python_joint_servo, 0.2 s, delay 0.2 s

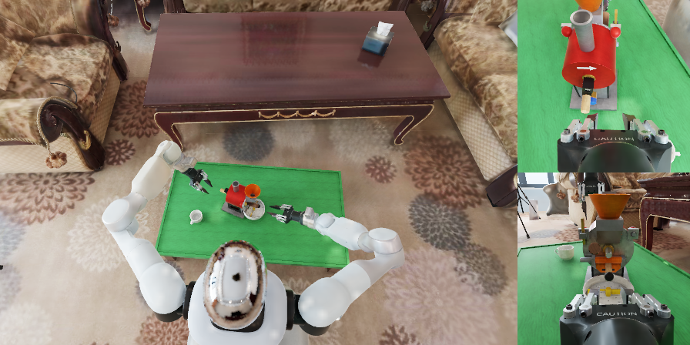R joints 12 40 -93 80 69 32 -24, 490 -79 309, 31 89 -35, 94 -33 0, 35. L joints -13 -45 48 -57 -20 -8 84, 547 234 371, -14 -50 -86, -96 29 -1, 40. Camera -85 -34 1651, 51 2 -86, 8 -100 2
right.servo_j([0.204, 0.699, -1.627, 1.393, 1.210, 0.562, -0.427])
right.gripper.move(0.035)
left.servo_j([-0.229, -0.793, 0.846, -1.001, -0.349, -0.146, 1.463])
left.gripper.move(0.040)

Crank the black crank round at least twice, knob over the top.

right.gripper.move(0.034)
left.servo_j([-0.306, -0.830, 0.966, -0.963, -0.400, -0.174, 1.454])
